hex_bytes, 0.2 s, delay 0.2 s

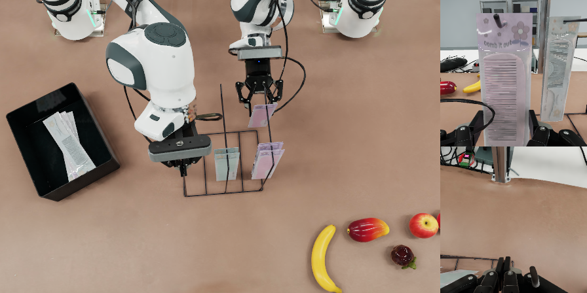R -97 770 216, 0 90 -44, -98 -9 -17, 6. L 112 879 420, 5 24 -97, -100 2 -5, 60. Camera 1052, -1 94 34, 100 1 0

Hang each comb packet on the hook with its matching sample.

800800800800800800FFF8158028B97FB8987F16EB
